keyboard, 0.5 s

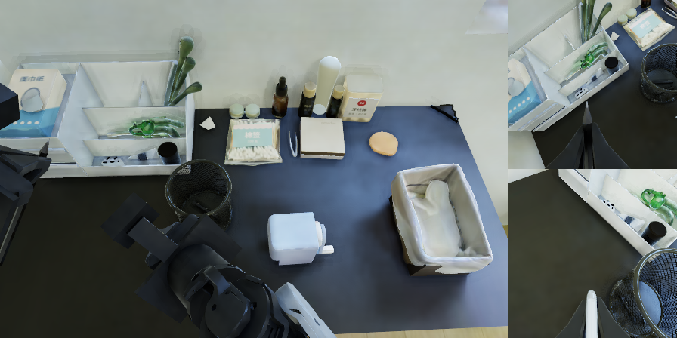R -110 434 149, -54 61 57, 63 -15 76, 9. L -216 310 183, 20 68 71, 83 26 -49, 6. Camera 533, 1 86 50, 100 -1 0

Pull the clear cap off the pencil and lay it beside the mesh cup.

R> f49 w9 l10 x9 L> a9 f6 s3 k1 e1 j5 x6
